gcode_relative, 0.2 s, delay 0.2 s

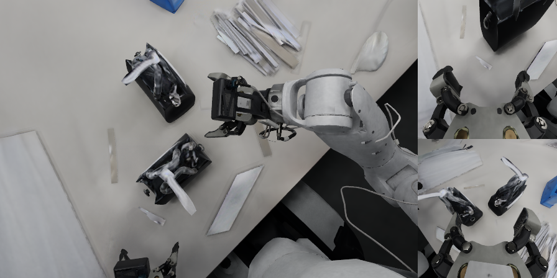R 433 -139 270, 66 59 -47, 66 -75 -2, 120. L 293 201 141, 62 -43 -66, -59 -81 -2, 120. Camera 350 -67 853, 5 -5 -100, -70 -71 0

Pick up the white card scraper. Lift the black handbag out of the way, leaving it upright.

T1 G91 G1 X-3.7 Y13.7 Z4.2 A0.0 B-0.4 C4.1 S120.2
T2 G91 G1 X-13.2 Y-14.5 Z-8.5 A1.9 B2.0 C-4.0 S120.2
